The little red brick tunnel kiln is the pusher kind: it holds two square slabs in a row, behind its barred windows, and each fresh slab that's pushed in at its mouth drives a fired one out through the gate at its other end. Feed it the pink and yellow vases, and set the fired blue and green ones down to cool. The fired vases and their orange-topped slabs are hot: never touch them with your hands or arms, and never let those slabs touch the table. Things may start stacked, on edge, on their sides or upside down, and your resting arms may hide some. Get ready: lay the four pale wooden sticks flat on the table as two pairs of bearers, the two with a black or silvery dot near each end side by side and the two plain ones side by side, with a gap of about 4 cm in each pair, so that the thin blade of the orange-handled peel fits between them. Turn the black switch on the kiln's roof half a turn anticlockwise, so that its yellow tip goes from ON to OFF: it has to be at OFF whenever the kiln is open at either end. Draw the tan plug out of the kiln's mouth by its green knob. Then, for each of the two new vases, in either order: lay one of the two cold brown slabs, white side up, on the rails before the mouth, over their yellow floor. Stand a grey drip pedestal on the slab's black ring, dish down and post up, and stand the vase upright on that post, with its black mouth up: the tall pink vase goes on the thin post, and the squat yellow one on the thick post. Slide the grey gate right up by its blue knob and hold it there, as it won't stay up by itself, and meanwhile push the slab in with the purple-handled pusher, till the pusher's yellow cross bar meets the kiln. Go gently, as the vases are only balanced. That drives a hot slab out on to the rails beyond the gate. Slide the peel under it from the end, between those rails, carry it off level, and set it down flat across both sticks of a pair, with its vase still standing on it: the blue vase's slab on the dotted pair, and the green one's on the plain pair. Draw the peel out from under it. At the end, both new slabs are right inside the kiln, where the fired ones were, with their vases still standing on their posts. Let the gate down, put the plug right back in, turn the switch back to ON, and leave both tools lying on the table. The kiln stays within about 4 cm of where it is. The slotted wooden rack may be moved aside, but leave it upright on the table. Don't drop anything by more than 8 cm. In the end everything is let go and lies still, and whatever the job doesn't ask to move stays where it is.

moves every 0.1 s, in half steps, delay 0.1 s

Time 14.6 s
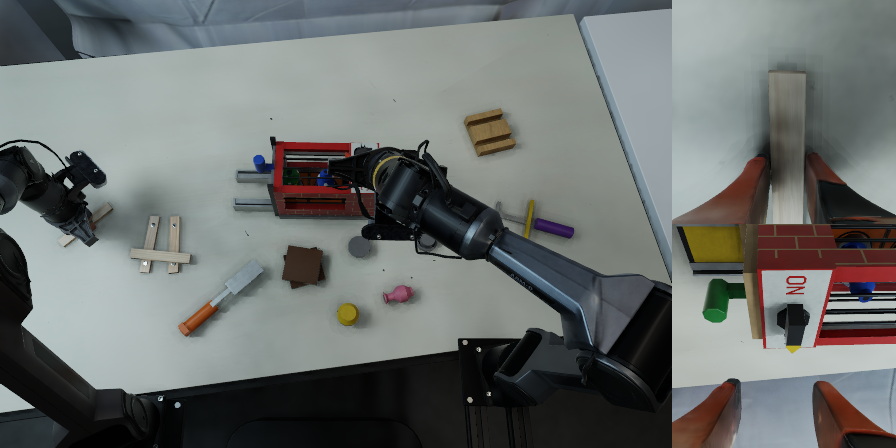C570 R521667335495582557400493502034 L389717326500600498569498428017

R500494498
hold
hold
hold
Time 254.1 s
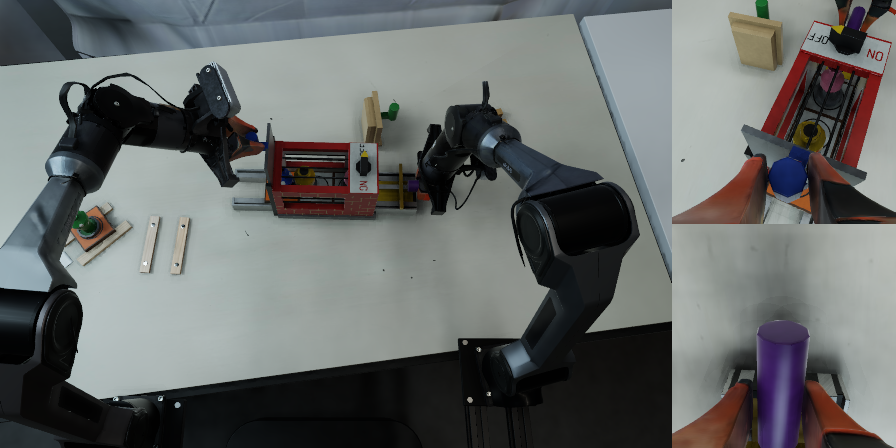C570 R546708342489599502498502400022 L475667343566571526536501407019

R480502495
R480504495
R483504494
R483502494
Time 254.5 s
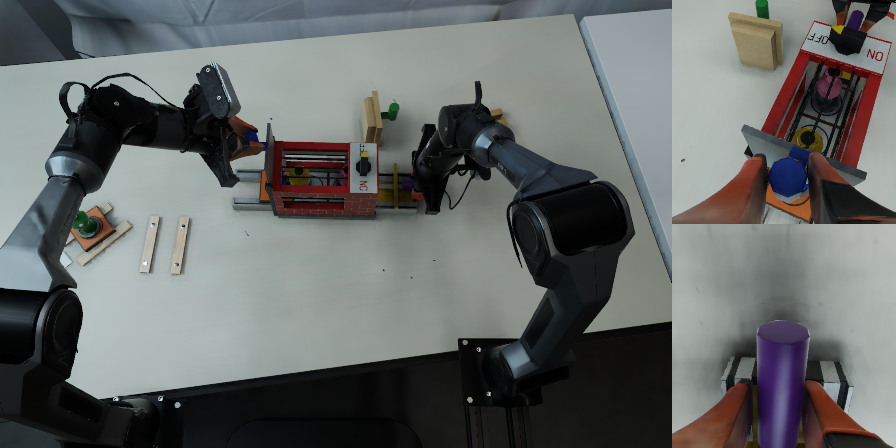C570 R544708342489599502498502400022 L475667343566571526536501407019

R483502494
R483502494
R487502494
R489504494
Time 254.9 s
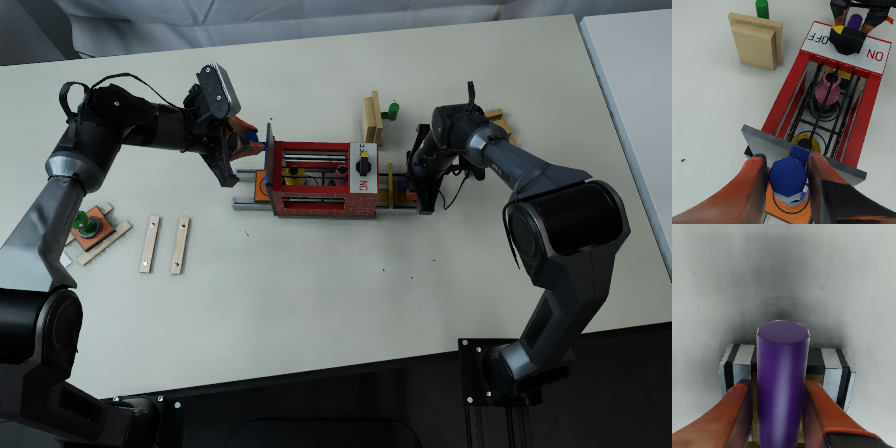C570 R542708342489599502498502400022 L475667343566571526536501407019

R489504494
R489504492
R493502493
R495502493
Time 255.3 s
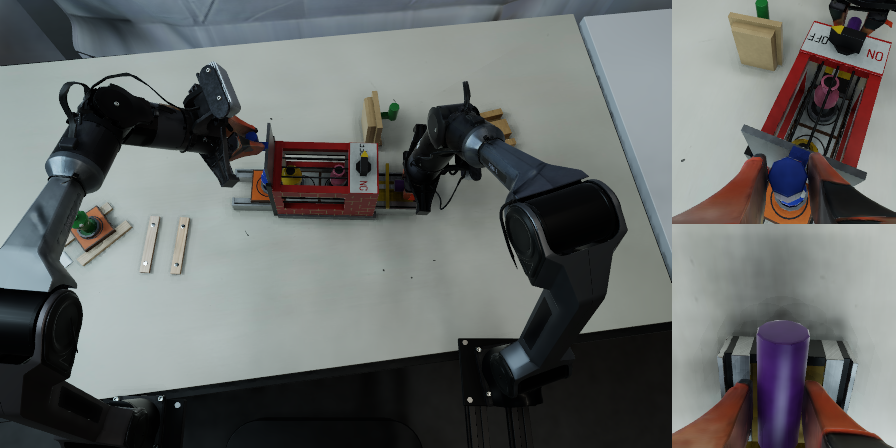C570 R540708342489599502498502400022 L475667343566571526536501407019

R497502494
R499502494
R499502494
R499502496
R499502496
hold
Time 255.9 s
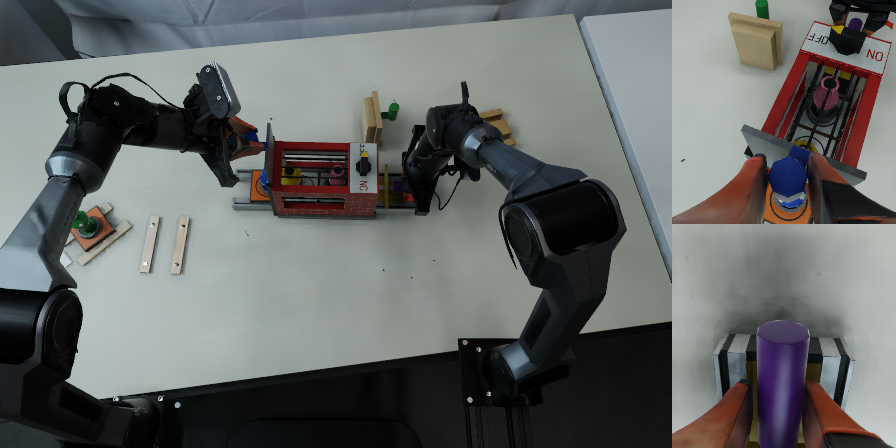C570 R540708342489599501498501400022 L475667343566571526536501407019

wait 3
R498500500
R496500499
R494500499
R494500501
R494500503
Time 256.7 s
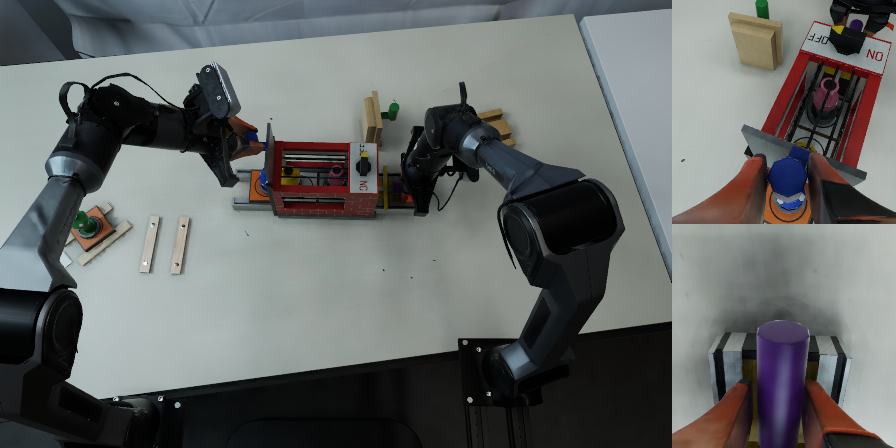C570 R539708341489599500498500400022 L475667343566571526536501407019

R495500503
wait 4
L500506500
L500512502
L500516502
L500520502
L500526502
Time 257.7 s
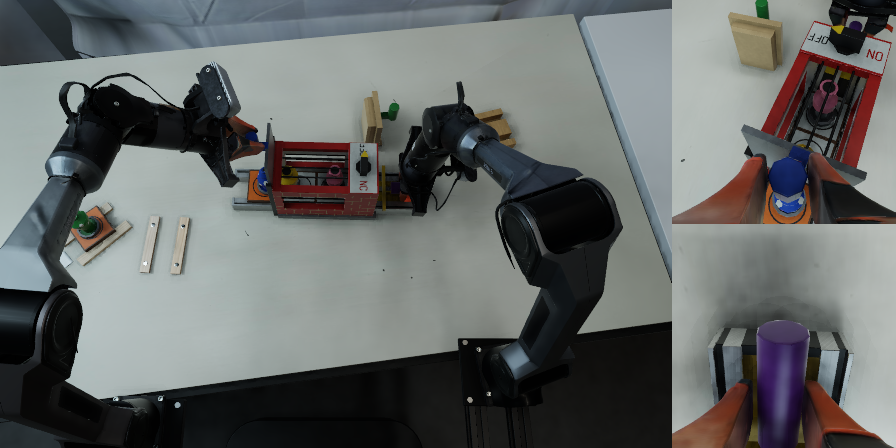C570 R539708341489599500498500400022 L475667343566571526536501407019

L500528502
L500530502
L500532502
L500530502
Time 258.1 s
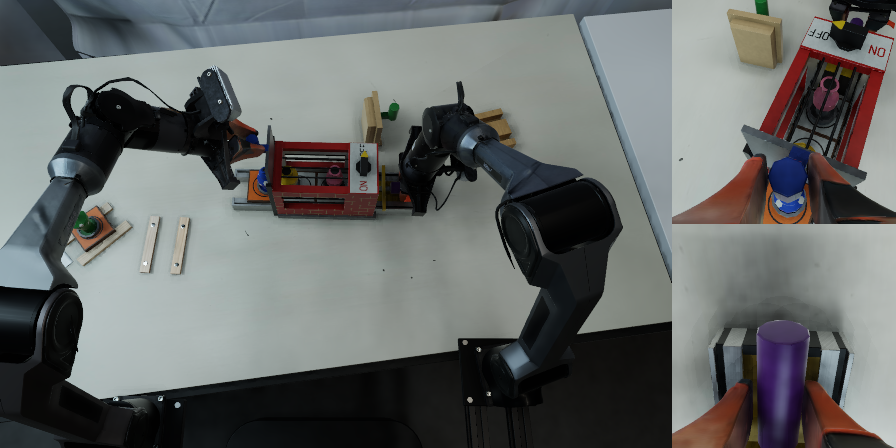C570 R538708341489599500498500400022 L475669343566571526536501407019

L499530504
L499532504
L500526502
L500524502
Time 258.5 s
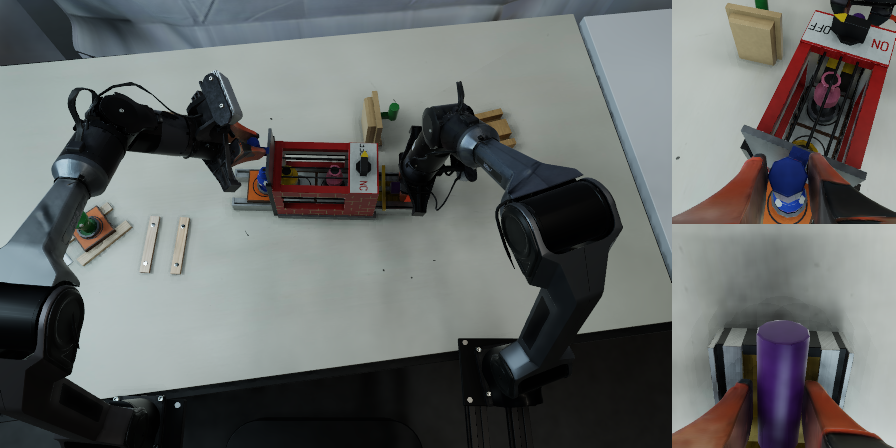C570 R538708341489599500498500400022 L475672343566571526536501407019

L500524502
L498524502
L498524502
L498524502
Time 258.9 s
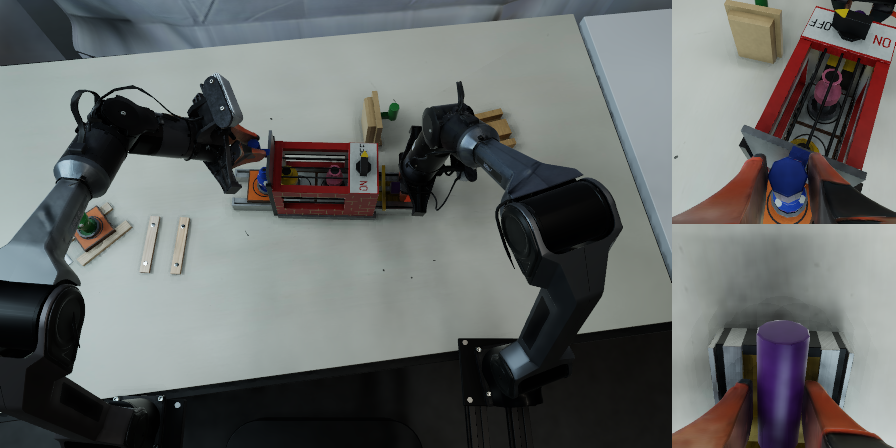C570 R538708341489599500498500400022 L475673343566571526536501407019

L500524502
L500524502
L497524504
L497524504
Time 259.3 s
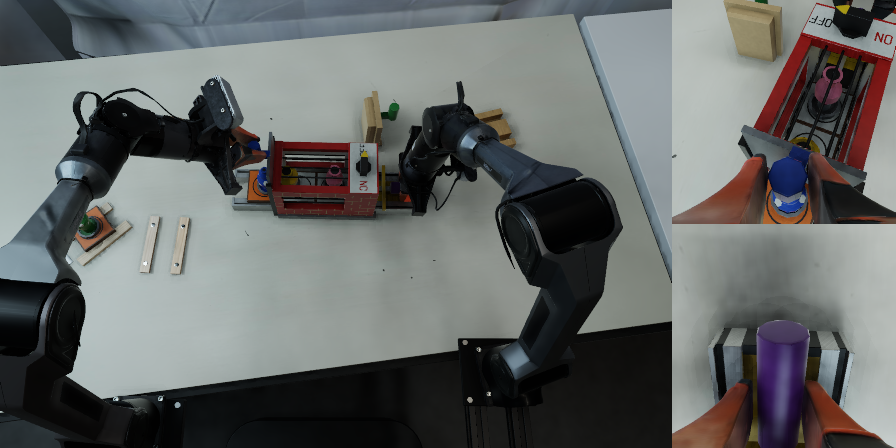C570 R538708341489599500498500400022 L475674343566571526536501407019

L498526502
L500526502
L500526502
L497524504
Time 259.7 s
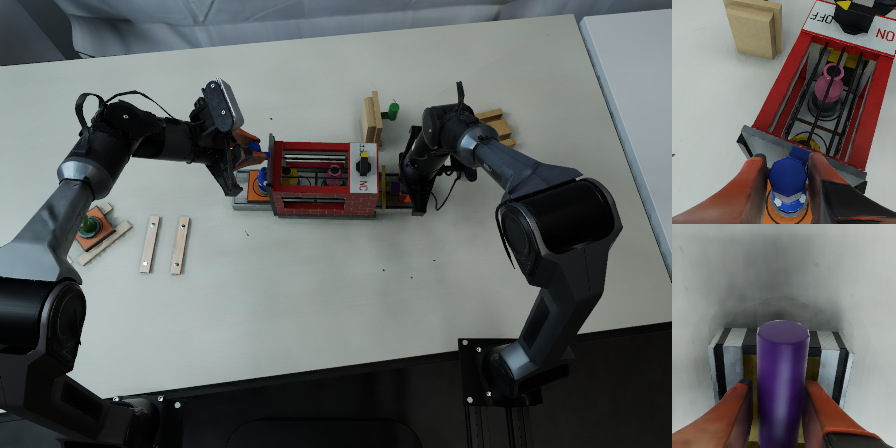C570 R538708341489599500498500400022 L475675343566571526536501407019

L497524504
L500526502
L500526502
L498524502
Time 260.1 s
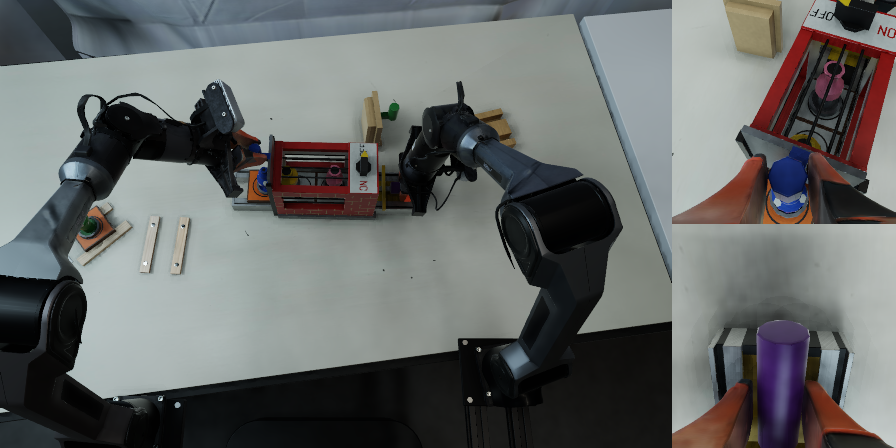C570 R538708341489599500498500400022 L475676343566570526536501407019

L498522502
L500520502
L500520502
L498518502
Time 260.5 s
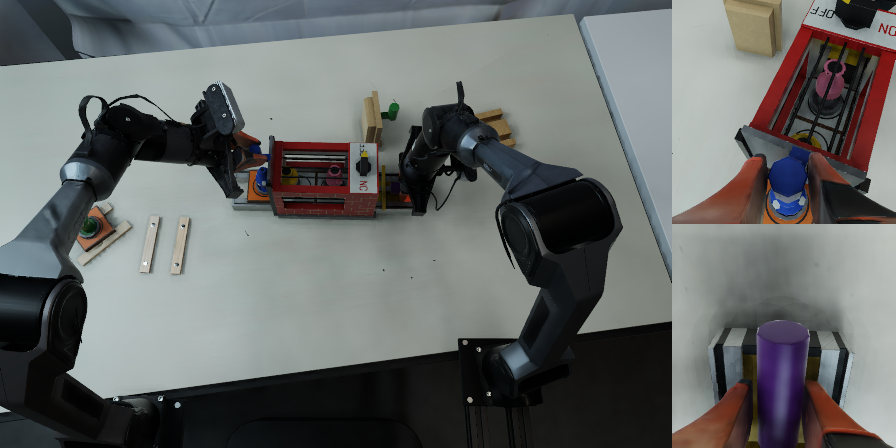C570 R538708341489599500498500400022 L475677343566570526536501407019

L498516502
L500510502
L500506502
L500504502
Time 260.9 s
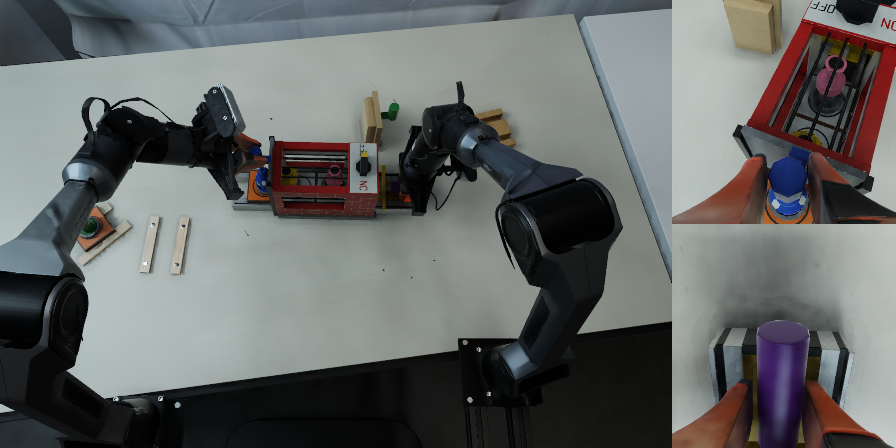C570 R538708342489599500498500400022 L475679343566570526536501407019

L500504502
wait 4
R506500499 L498508500
R510498499 L498514500
R510500499 L498516500
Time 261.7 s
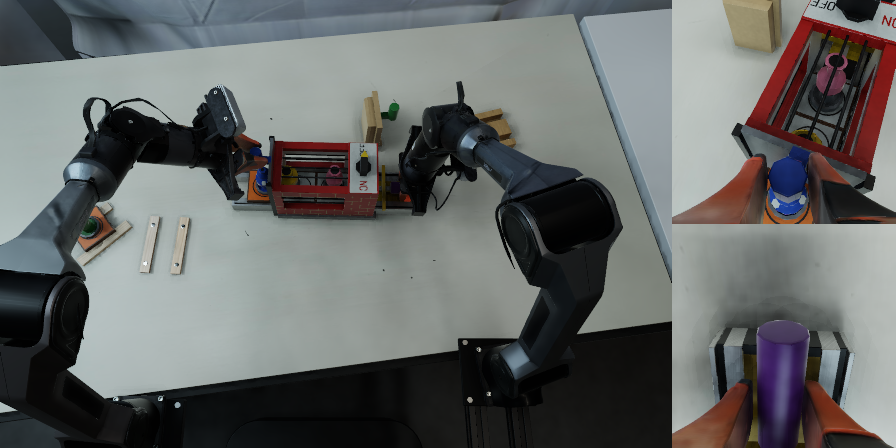C570 R538708342489599500498500400022 L475679343566571526536501407019

R512500498 L498516500498500500490
R516498498 L498518500
R516498498 L498514500
R517500496 L498512500
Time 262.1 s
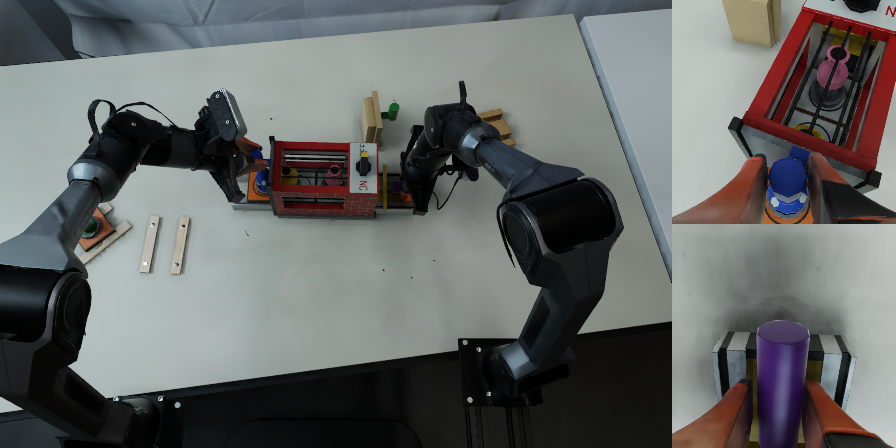C570 R539708342489599501498500400022 L475682343566571525535501406019

R519500495 L498512498
R515500494 L498508498
R513500494 L498506498
R509498493
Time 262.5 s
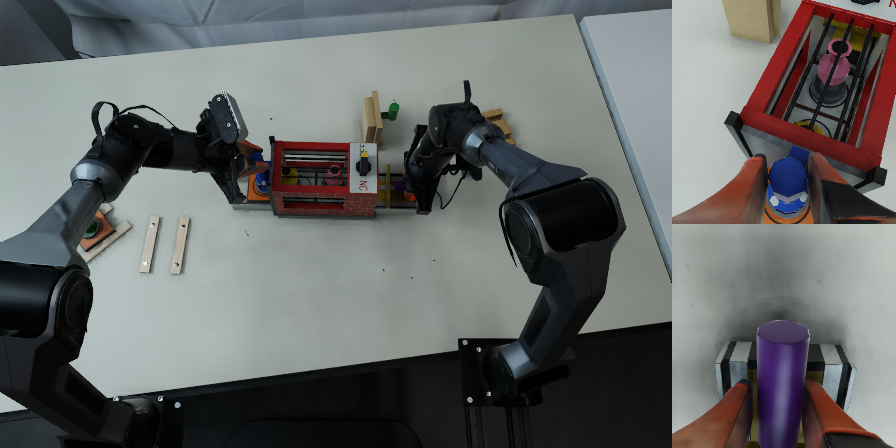C570 R541708342489599500498500400022 L475684343566571525535501406019

R509498493
R509498493
R509498493
R507498495
R502498498
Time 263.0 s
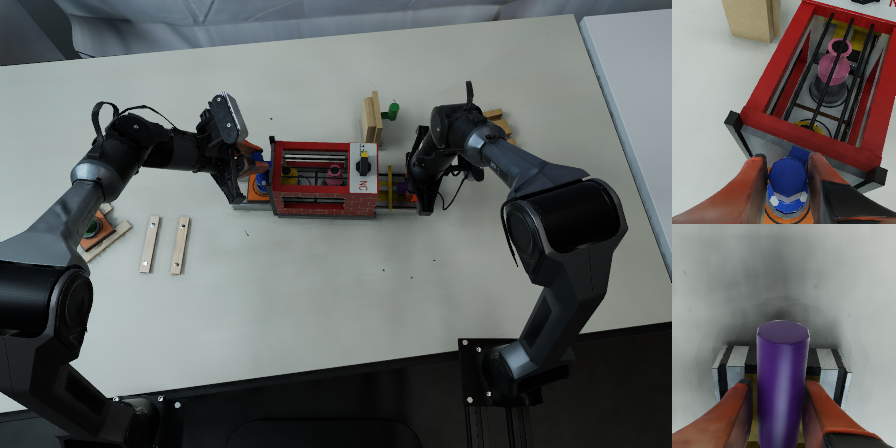C570 R542708342489599500498500400022 L475684343566571525535501406019

hold
hold
hold
L498500498500500500530
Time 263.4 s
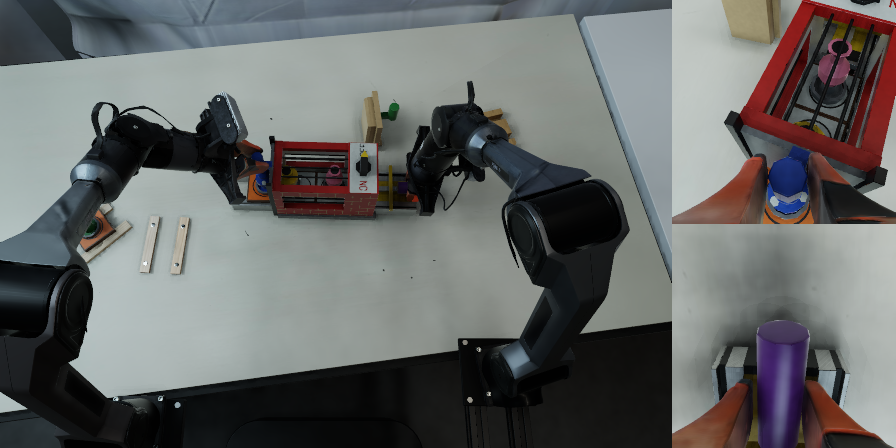C570 R542708341489599500498500400022 L475684343566571525535501406019

L500500498500500500530
L500498502500500502520
L501490508
L501490508
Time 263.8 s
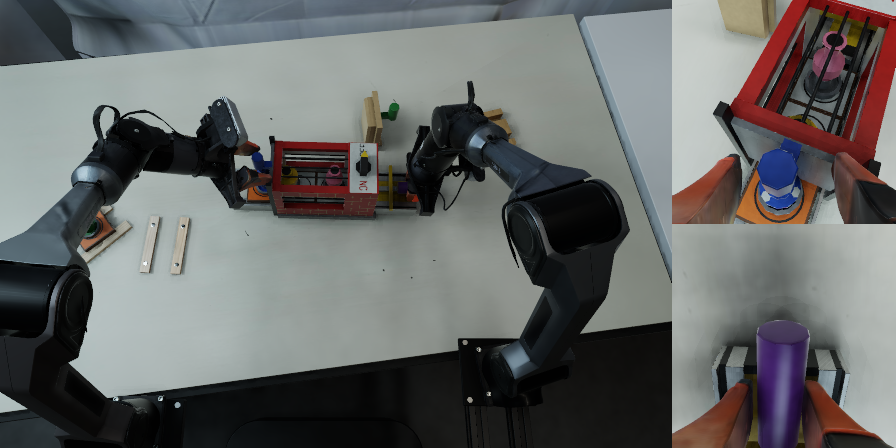C570 R542708341489599500498500400022 L475685341566571524535499406048

L501490508
L501492506
L482476496
L464460485
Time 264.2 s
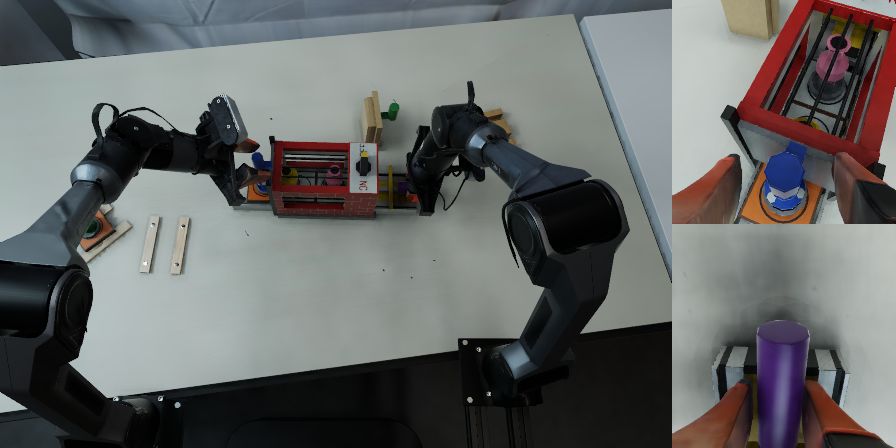C570 R542708341489599500498500400022 L474684342566572524535500406048

L441462474497498504500
L422470469497494506500
L418484464495494509500
L419500458492492511500
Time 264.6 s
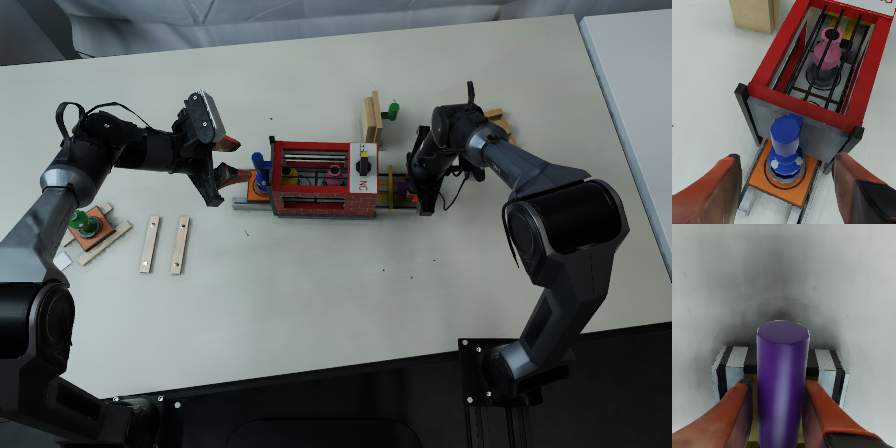C570 R542708341489599500498500400022 L466678339564573525536500407048

L420510454490492511500
L418514454490490511500
L438512465493494509500
L438512465493494509500
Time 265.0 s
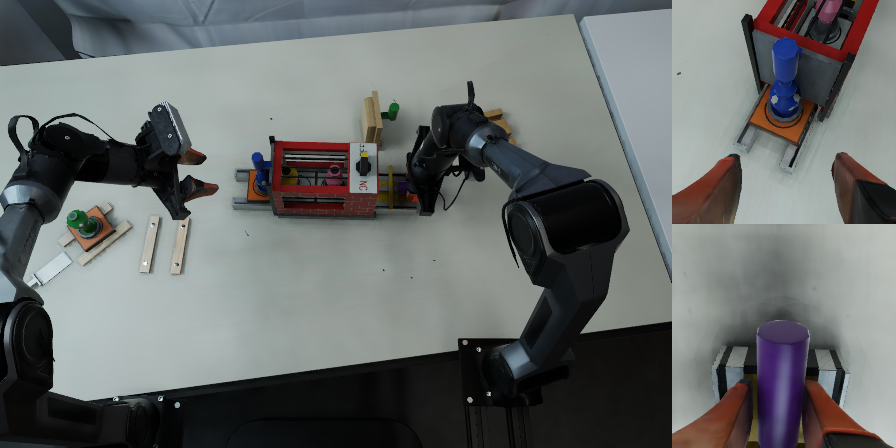C570 R542708341489599500498500400022 L453679333558577524540499408048

L433512462492494511500
L422514455490492511500
L441512463493494509500
L441512463493494509500
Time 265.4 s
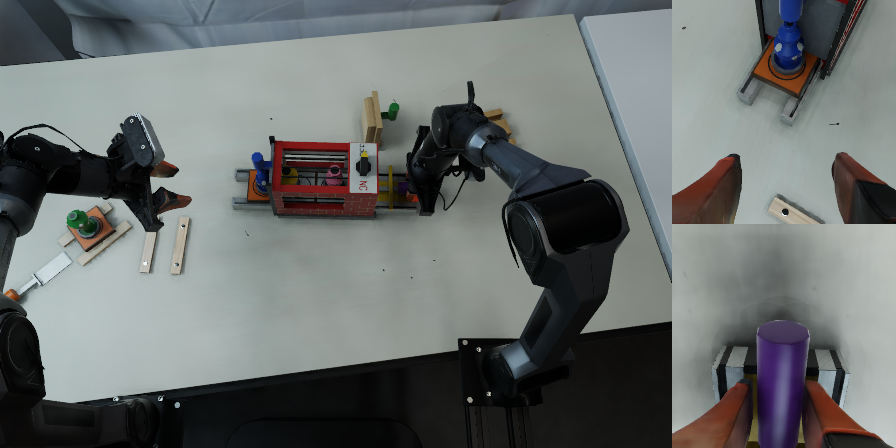C570 R542708341489599500498500400022 L442680328553581524544498410048

L435514461493494509500
L424516455492492511500
L441514463495494509500
L441514463495496509500
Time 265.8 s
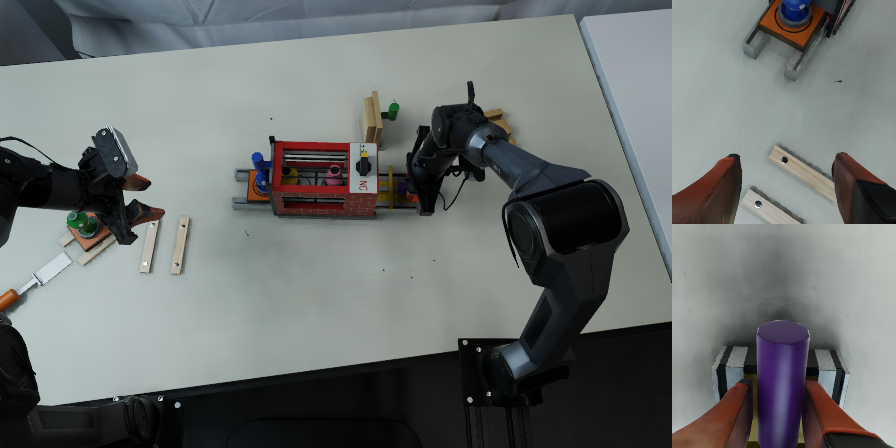C570 R542708341489599500498500400022 L431682323548585523548497412048

L435514461493496509500
L426516455492494511500
L445514462493496509500
L445516462493496509500
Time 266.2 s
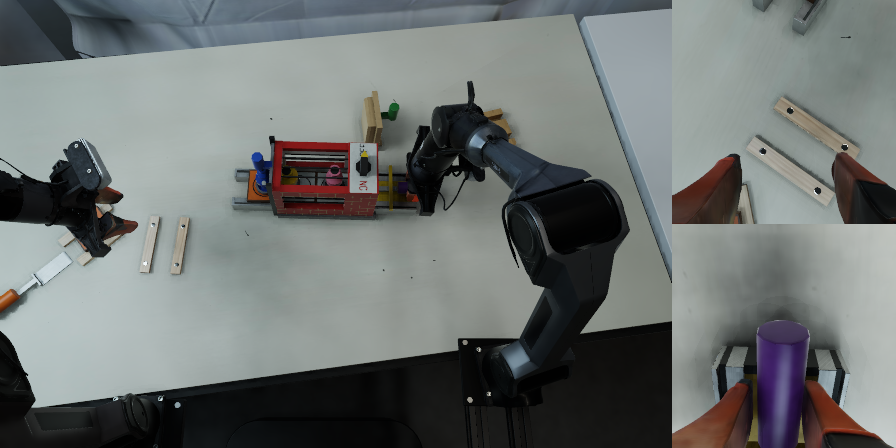C570 R542708341489599500498500400022 L420683318542588522552497414048

L437518459493496509500
L426520453492494511500
L445518462493496507500
L445518462493496507500
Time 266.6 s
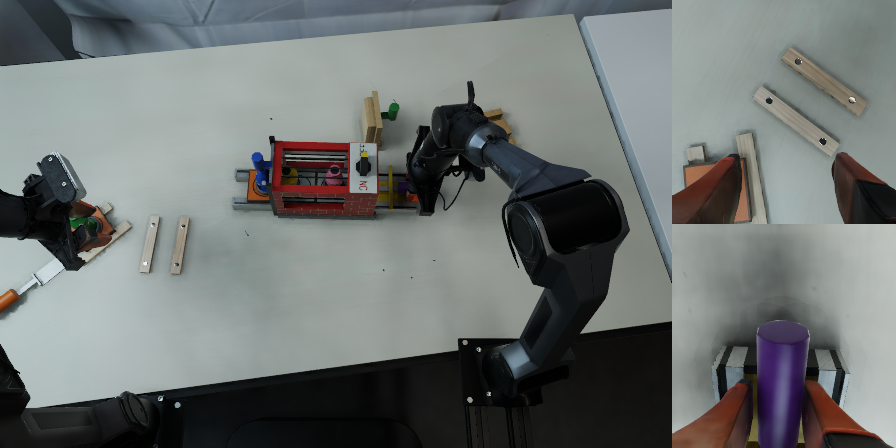C570 R542708341489599500498500400022 L410685313536591521555497417048

L439520459493496509500
L428524455490494511500
L444522464491496507500
L442522466493496507500
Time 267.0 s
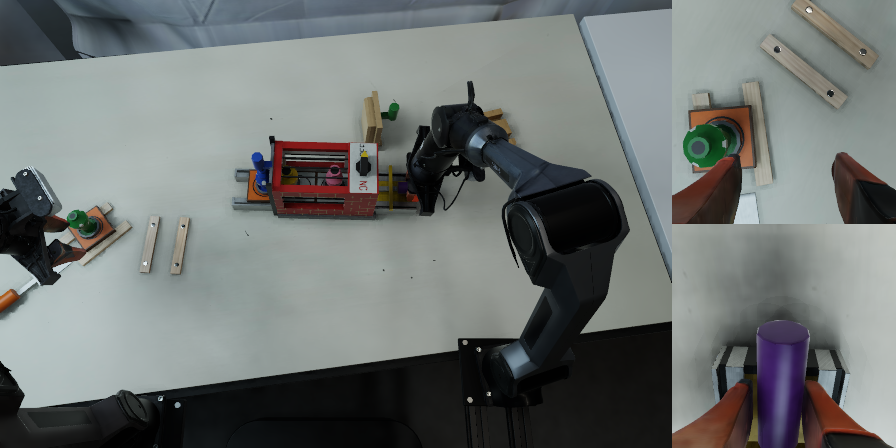C570 R542708341489599500498500400022 L399687308531593519558497419048

L434522466493494509500
L420524463492494511500
L437520473495496509500
L435520473496496512500
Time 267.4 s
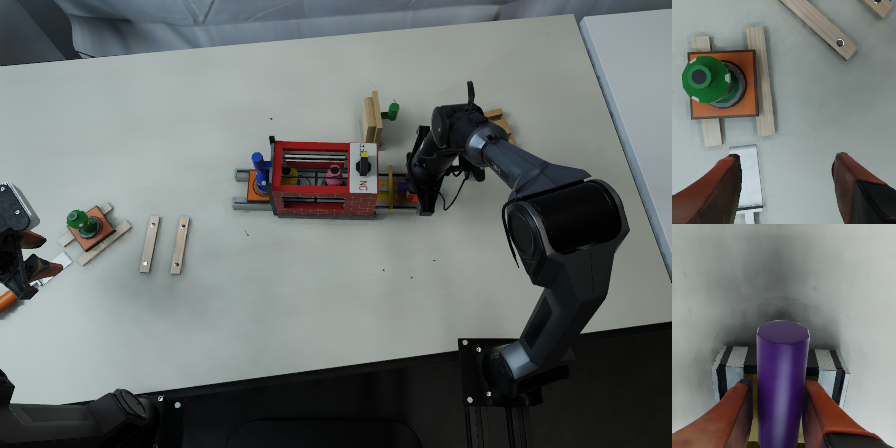C570 R542708341489599500498500400022 L390690302526595516561496421048

L430522470496494512500
L418524464494494513500
L435520471494496511500
L435520471494496511500
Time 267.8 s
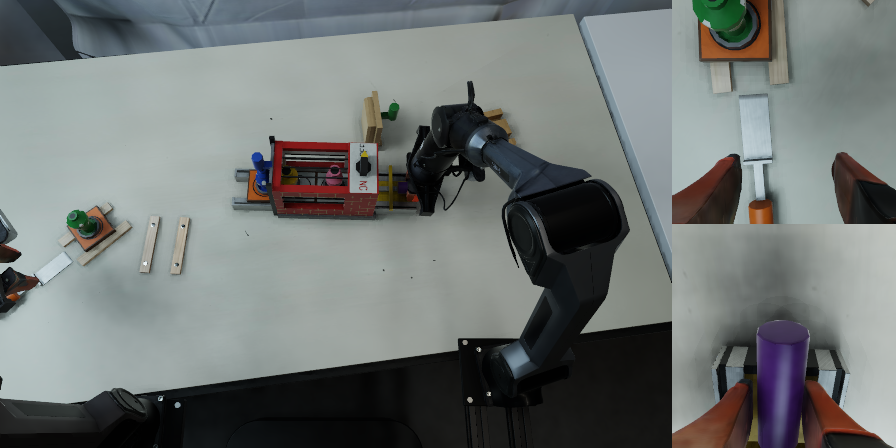C570 R542708341489599500498500400022 L379693297521597514564497424048

L433522470494496511500
L431522470494496511500
L435522471494496511500
L458516482497498508500
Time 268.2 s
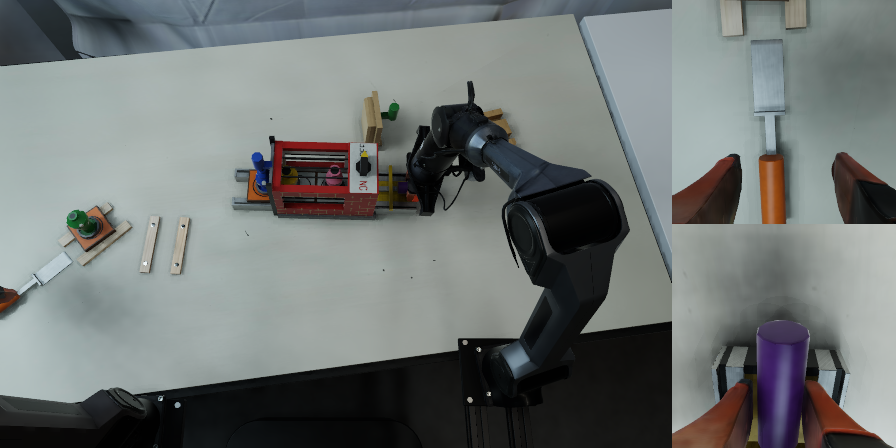C570 R542708341489599500498500400022 L369696293515598511567498426048

L468518485499498506500
L471522488
L471524488499498506500
L473524490
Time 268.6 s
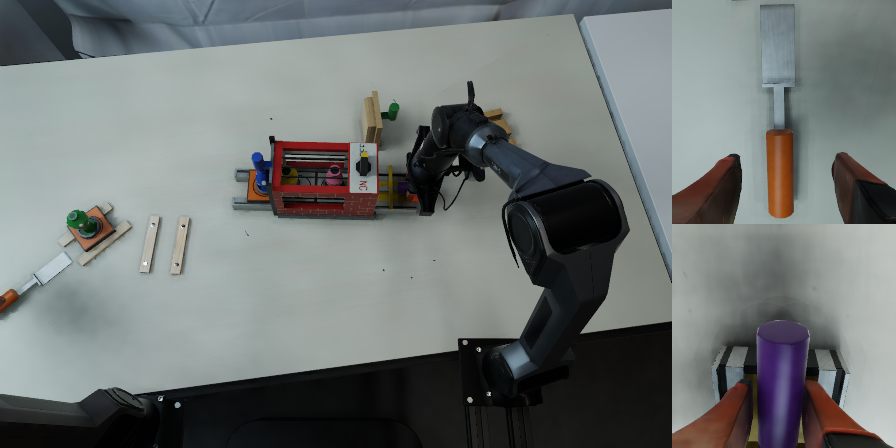C570 R542708341489599500498500400022 L365698291513599510568499427048

L477520491
L481520491497500504500
L481518491
L481518491
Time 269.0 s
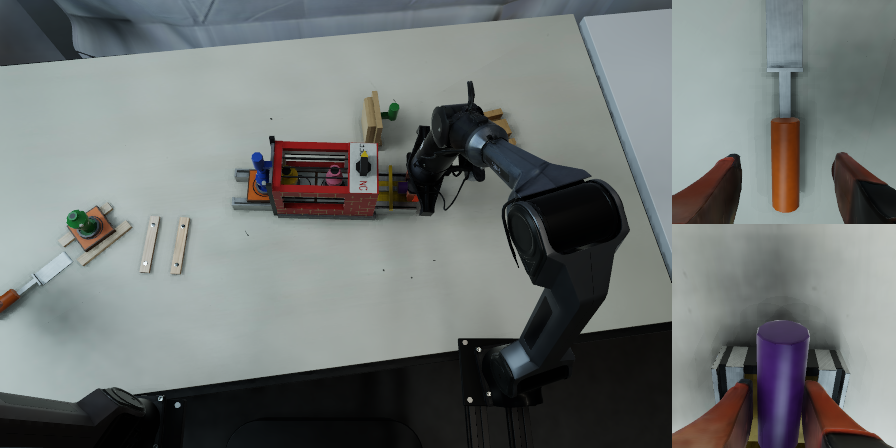C570 R542708341489599500498500400022 L362701290511599509569499427048

L481514491499500504500
L485510494
L488508496
L492506497
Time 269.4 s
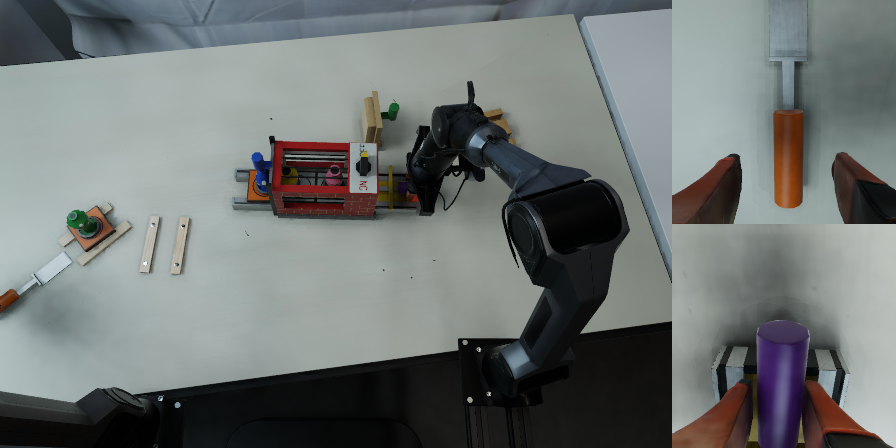C570 R542708341489599500498500400022 L361702289511599509569499428048

L492506497
L492506497
L492506497
L494504497
L498502498
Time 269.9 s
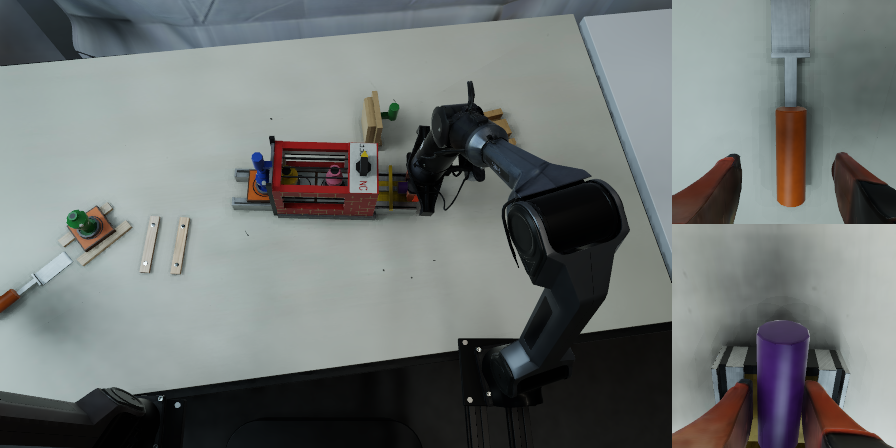C570 R542708341489599500498500400022 L360703289510599509569500427048

hold
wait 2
L506520503
L509536505
L514538504
